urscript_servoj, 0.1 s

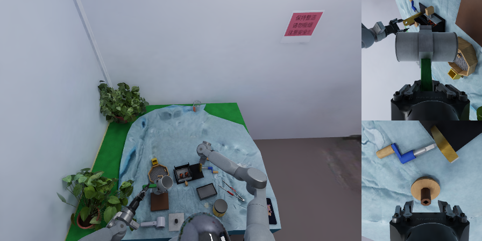R joints 4 71 -57 61 -49 10 -70, 697 -190 84, 43 -25 -87, 50 87 0, 55. L joints -4 6 100 -122 52 29 -27, 415 262 207, 86 -46 -21, 7 52 -85, 24. Camera -54 47 1345, 67 -1 -75, -5 -100 -2
servoj([0.0616, 1.2335, -0.9956, 1.0614, -0.8639, 0.1812, -1.2252]) # right
rq_move(117) # right
servoj([-0.0667, 0.0989, 1.7455, -2.1246, 0.9063, 0.5018, -0.4637]) # left
rq_move(195) # left

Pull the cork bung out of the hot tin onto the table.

servoj([0.0638, 1.2338, -0.9952, 1.0637, -0.8644, 0.1789, -1.2256]) # right
rq_move(116) # right
servoj([0.0243, -0.0271, 1.9017, -1.9876, 0.5386, 0.5004, -0.9363]) # left
rq_move(255) # left
